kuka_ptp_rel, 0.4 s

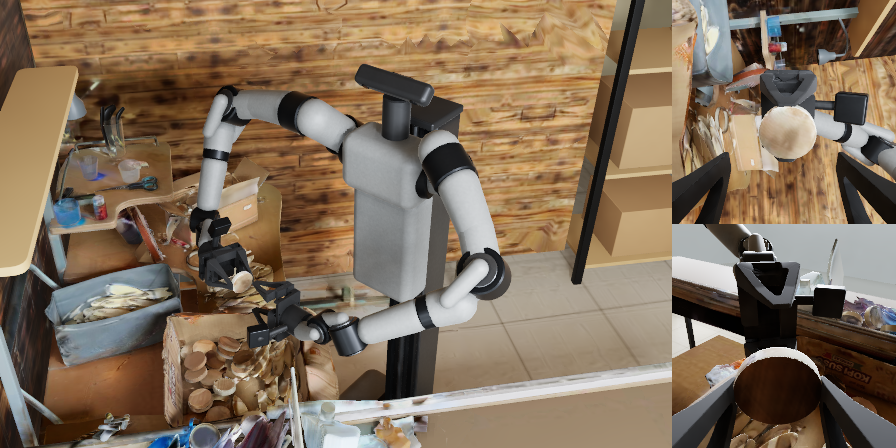R joints -40 81 -81 -102 54 -57 -46, 365 -158 210, 23 97 -4, 97 -23 10, 49. L joints -50 44 -77 -102 120 29 -34, 380 -90 208, -3 -100 1, -9 1 100, 67. Torso joints 584. Base. Camera 1260 843 1267, -64 -52 -56, -63 77 0

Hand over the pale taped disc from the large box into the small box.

R: PTP_REL {A1 -3.62, A2 16.04, A3 -4.50, A4 -0.67, A5 -2.67, A6 -0.17, A7 -6.23}
R: GRIP(42.5)
L: PTP_REL {A1 -2.56, A2 7.35, A3 3.74, A4 -3.31, A5 -7.83, A6 5.07, A7 1.40}
L: GRIP(66.8)
